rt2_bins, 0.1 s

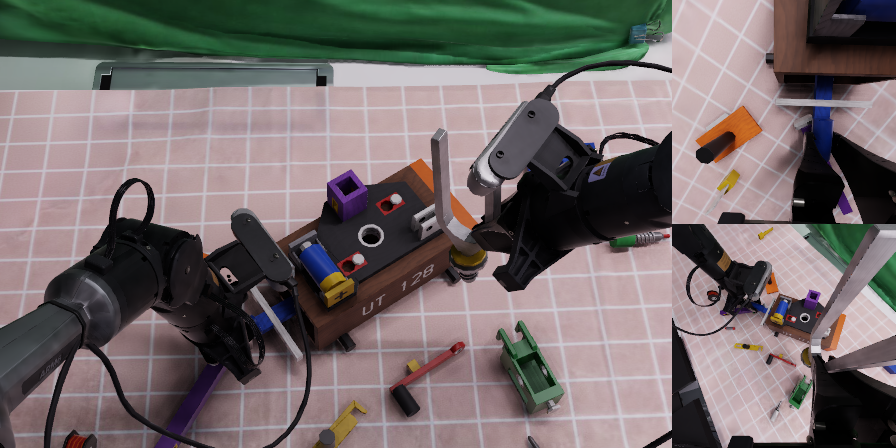R 368 -109 209, 26 50 -83, 84 -53 -6, 14. L 336 126 41, 13 -19 -97, -82 -58 0, 21. Camera -1 14 861, 49 1 -87, 3 -100 0

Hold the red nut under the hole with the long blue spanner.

0 128 128 128 128 128 128 255 130 126 128 128 128 128 255
